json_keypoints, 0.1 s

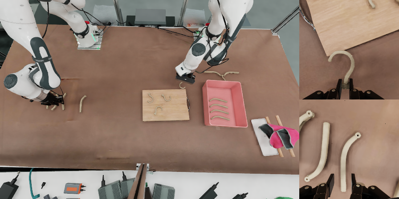R 580 -616 41, 0 0 -100, -32 95 -1, 35. L 383 279 50, -1 1 -100, -32 -95 -1, 17. Camera 839 27 932, -32 0 -95, -1 100 0
{"right": {"points": [579.6, -615.2, 160.9, 588.7, -642.0, 41.1, 571.2, -589.5, 40.8]}, "left": {"points": [384.3, 278.1, 169.6, 376.7, 261.6, 49.5, 388.6, 297.0, 49.7]}}

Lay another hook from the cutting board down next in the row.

{"right": {"points": [579.6, -615.2, 160.8, 588.7, -642.0, 41.0, 571.2, -589.5, 40.7]}, "left": {"points": [343.1, 288.5, 174.3, 340.8, 278.9, 54.3, 345.7, 298.3, 54.4]}}
